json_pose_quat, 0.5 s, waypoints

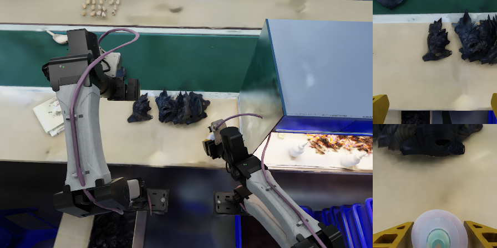R 222 -78 63, 64 34 -69, 42 -91 -5, 44. L 275 237 291, 44 0 -90, 1 -100 1, 94. Camera -82 13 810, 44 2 -90, 4 -100 0
{"right": {"position": [0.222, -0.078, 0.063], "rotation": [0.108, -0.899, -0.189, -0.380], "gripper": 0.044}, "left": {"position": [0.275, 0.237, 0.291], "rotation": [0.003, 0.974, 0.008, 0.228], "gripper": 0.094}}

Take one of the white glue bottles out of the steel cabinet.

{"right": {"position": [0.238, -0.073, 0.045], "rotation": [0.102, -0.886, -0.201, -0.405], "gripper": 0.041}}
